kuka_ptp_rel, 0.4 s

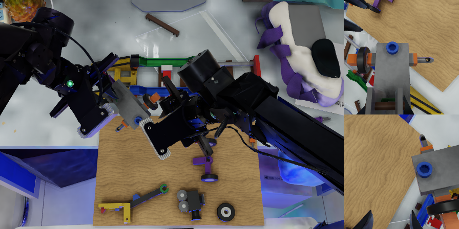R joints 41 89 73 -44 -19 -81, 258 -7 152, 12 53 -84, 78 47 41, 30. L joints -22 96 93 -73 30 130, 299 102 190, -1 -55 -83, -44 75 -49, 22. Camera -5 -2 855, 37 -2 -93, -4 -100 1

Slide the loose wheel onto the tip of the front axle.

R: PTP_REL {A1 3.09, A2 -4.79, A3 -7.51, A4 -4.14, A5 4.18, A6 13.38}
R: GRIP(37.8)
L: PTP_REL {A1 4.38, A2 0.16, A3 -0.96, A4 1.80, A5 4.03, A6 -11.54}
L: GRIP(0.0)
